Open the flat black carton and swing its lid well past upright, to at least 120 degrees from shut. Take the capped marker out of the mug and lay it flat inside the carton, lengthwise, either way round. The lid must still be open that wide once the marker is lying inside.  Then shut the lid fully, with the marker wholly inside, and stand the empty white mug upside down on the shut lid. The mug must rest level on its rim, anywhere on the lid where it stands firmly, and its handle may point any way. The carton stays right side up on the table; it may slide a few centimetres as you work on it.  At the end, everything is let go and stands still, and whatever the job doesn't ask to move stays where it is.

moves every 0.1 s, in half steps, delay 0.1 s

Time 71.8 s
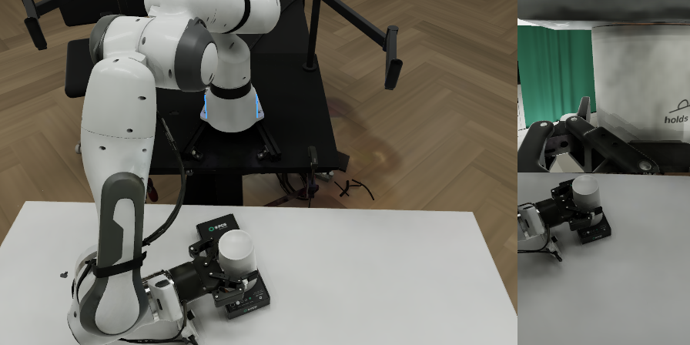C546 R497681363587508549451500587088e456587404

R501504504
R501504504
R501504504
R501504504
R501504502
R497504499
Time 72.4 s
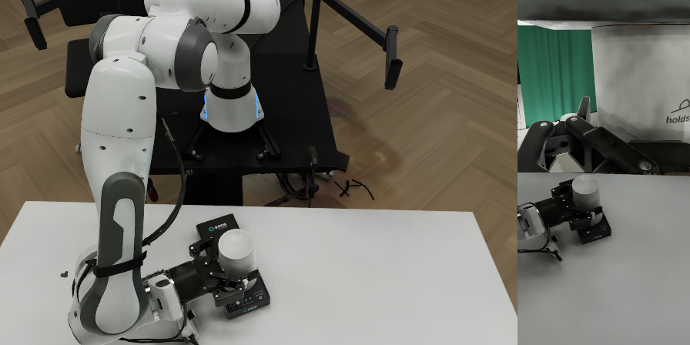C546 R497681364587508549451500587088e455587404

R495502498
R489502493
R481502490e475510507
R473500484e467518510
R463500479
R453498470
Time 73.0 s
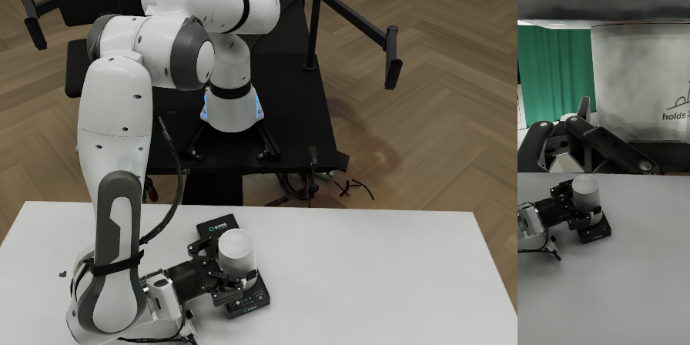C546 R496680363587508549451500587088e454587404

R447500466
R444492463
R444488463e459560511
R452492468e461558510
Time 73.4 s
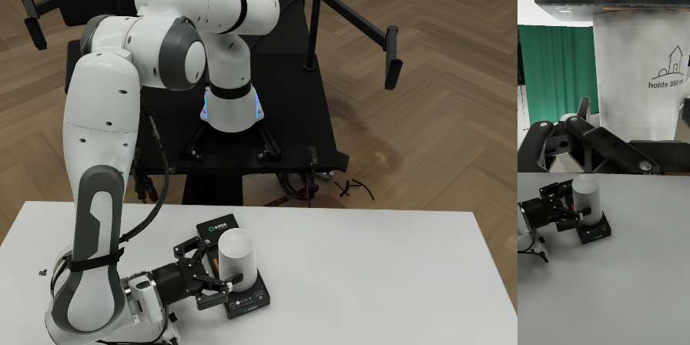C546 R488678359587510548452499588088e450588406

R452484466
R447476466
R453476470
R461480474
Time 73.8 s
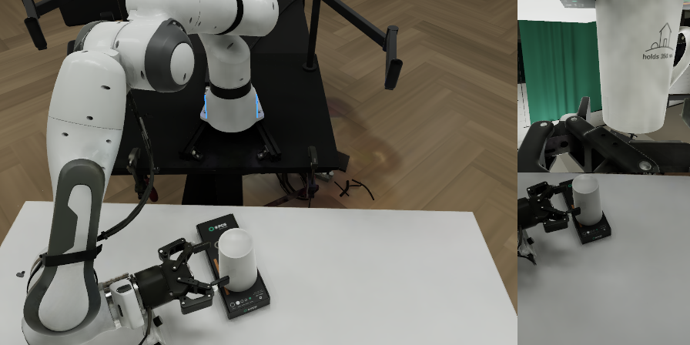C546 R482673355588509547452499588088e446590407

R474492482
R485504488
R491512493
R494514496
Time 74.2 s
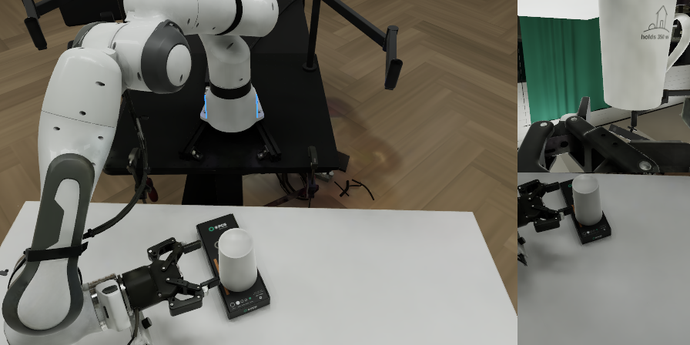C546 R480670354587509548452499588088e445592407

R494512494
R490506491
R490498489
R491494488
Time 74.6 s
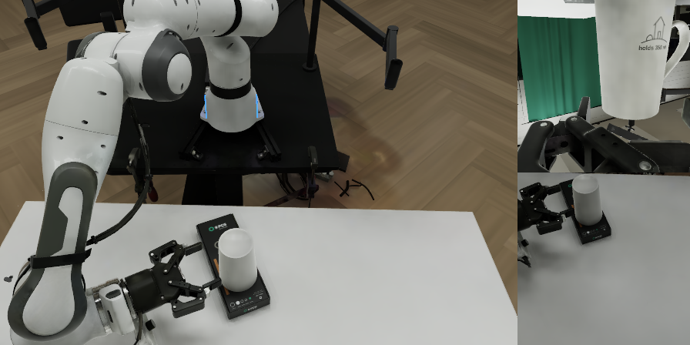C546 R479673354587507549451499587088e444595407

R495492493
R499494498
R503498501
R503500503
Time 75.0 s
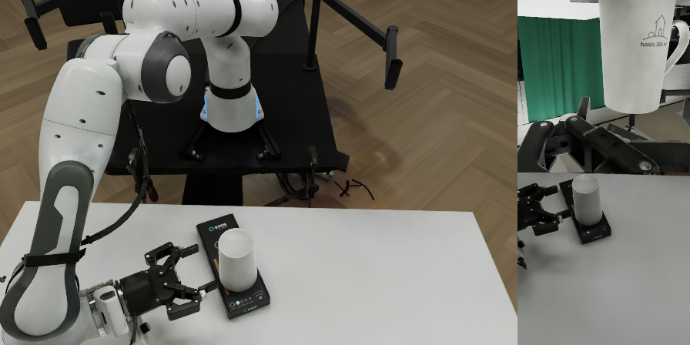C546 R478672353587508549451500587088e444596407

R503500503
R503500503
R503500503
R503500503
R503500503
R503500503
R503500503
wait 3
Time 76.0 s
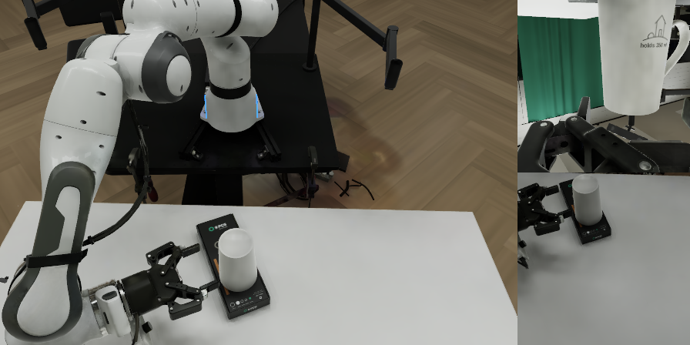C546 R479672353587508549451500587088e444596407

hold
hold
hold
hold
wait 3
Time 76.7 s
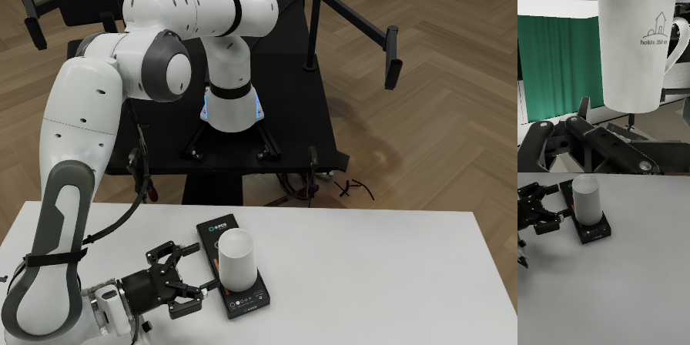C546 R479671353587508549451500587088e444595407

hold
hold
hold
hold
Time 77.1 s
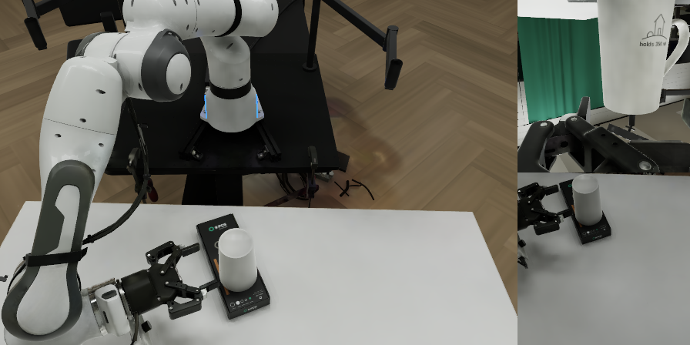C546 R479672353587508549451499587088e444595407

hold
hold
hold
hold
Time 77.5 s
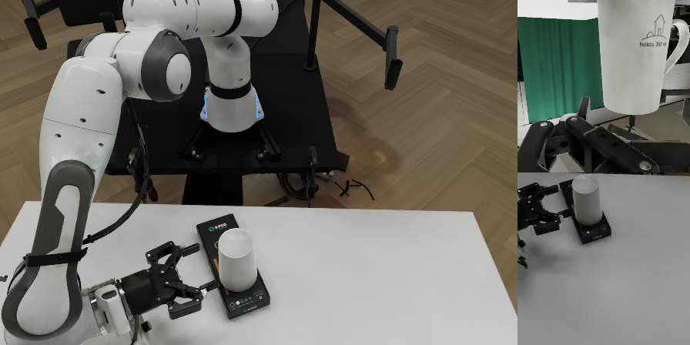C546 R479672353587508549451499587088e444595407

done
